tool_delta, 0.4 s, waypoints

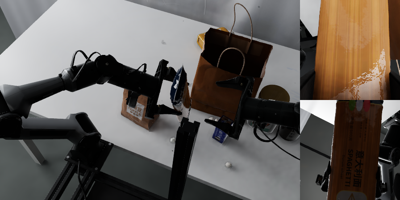R 172 667 462, -82 35 45, -32 39 -87, 100. L 76 677 486, 89 46 -9, 25 -32 91, 78. Camera 933, 0 82 58, 100 1 0

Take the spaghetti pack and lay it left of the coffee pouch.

R496505493497501501501 L520562470486516512459
